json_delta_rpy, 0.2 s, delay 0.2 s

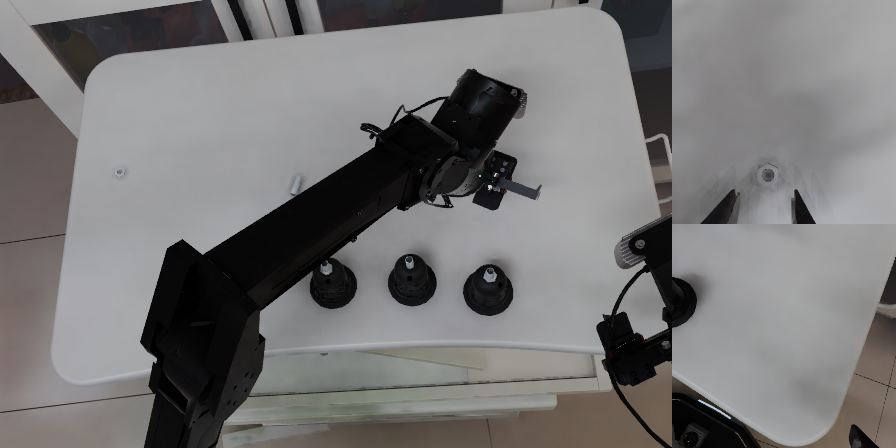R 240 -179 115, 52 25 -81, 44 -90 0, 84. L 427 -19 33, 43 -19 -88, -42 -91 0, 29. Camera 0 11 849, 40 14 -90, 5 -99 -13

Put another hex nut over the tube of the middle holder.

{"right": {"grip": 0.97}, "left": {"position": {"x": 1.1, "y": -0.6, "z": -4.3}, "rotation": {"roll": 0.1, "pitch": 0.1, "yaw": 0.4}, "grip": 0.34}}
